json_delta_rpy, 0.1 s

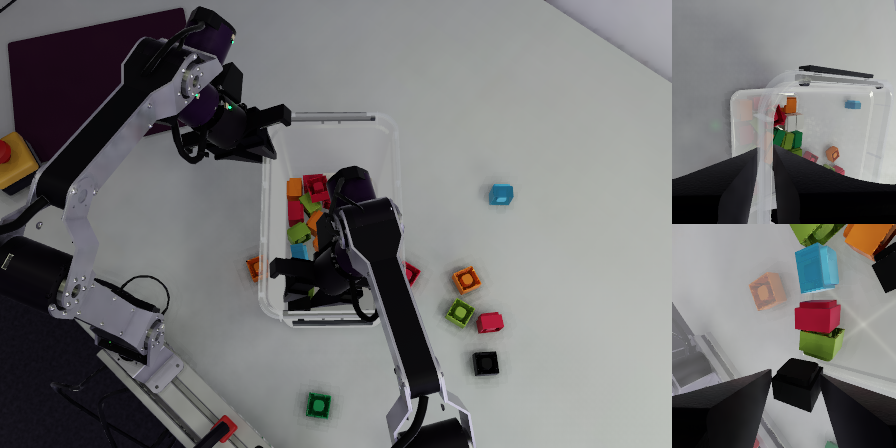R 204 168 68, -43 27 -86, 58 -65 -50, 38. L 307 321 164, 31 -35 -88, 59 -66 47, 10. Camera 61 -23 970, 27 24 -93, 66 -75 0

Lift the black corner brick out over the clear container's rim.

{"right": {"position": {"x": 1.7, "y": 0.5, "z": 20.9}, "rotation": {"roll": 2.6, "pitch": -1.5, "yaw": -2.1}, "grip": 0.00}, "left": {"grip": 0.00}}
